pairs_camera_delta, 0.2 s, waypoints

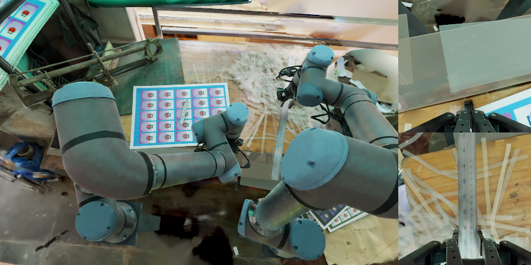R 389 -126 987, 0 39 92, -96 -26 11, 30. L 124 55 1006, -1 38 92, -95 -29 12, 0. Camera 965, 1 -38 -92

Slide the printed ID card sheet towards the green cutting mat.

R: position x=+0 y=+0 z=+0 grip=-30 | L: position x=+14 y=-46 z=+20 rotation rx=+0.1 ry=-4.0 rz=-9.7
